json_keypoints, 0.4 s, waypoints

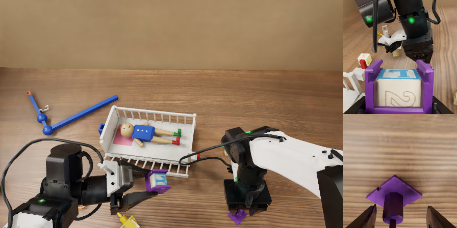R 206 -154 28, -27 -1 -96, 3 -100 1, 43. L 218 73 162, 24 -94 -23, -97 -23 -8, 42. Camera 7 -5 703, 60 6 -80, 5 -100 -4
{"right": {"points": [238.6, -151.9, 143.7, 205.2, -122.3, 27.9, 206.9, -184.8, 28.4]}, "left": {"points": [189.7, 186.8, 189.4, 188.0, 66.4, 159.8, 248.5, 80.4, 164.7]}}

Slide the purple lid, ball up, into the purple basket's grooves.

{"right": {"points": [234.9, -148.4, 138.9, 202.6, -117.3, 23.4, 204.3, -179.3, 22.9]}, "left": {"points": [189.7, 186.8, 189.4, 193.9, 67.8, 160.3, 242.8, 79.2, 164.2]}}
